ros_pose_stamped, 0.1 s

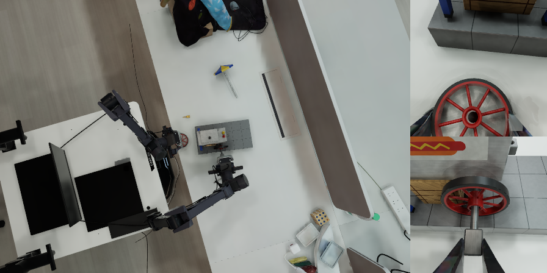R 422 -103 80, 12 79 -60, 99 -16 -2, 18. L 237 52 15, 75 -4 -67, -5 -100 1, 75. Camera 334 -94 1469, 3 9 -100, 95 -30 0
right_pose: {position: {x: 0.4220, y: -0.1030, z: 0.0801}, orientation: {x: -0.683, y: -0.576, z: -0.336, w: 0.297}}
right_gripper: {position: 0.0177}
left_pose: {position: {x: 0.2373, y: 0.0520, z: 0.0154}, orientation: {x: 0.912, y: -0.019, z: 0.409, w: 0.013}}
left_gripper: {position: 0.0752}

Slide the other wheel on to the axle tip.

right_pose: {position: {x: 0.4236, y: -0.0942, z: 0.0802}, orientation: {x: -0.682, y: -0.578, z: -0.337, w: 0.296}}
right_gripper: {position: 0.0000}
left_pose: {position: {x: 0.2373, y: 0.0522, z: 0.0154}, orientation: {x: 0.912, y: -0.018, z: 0.409, w: 0.013}}
left_gripper: {position: 0.0345}
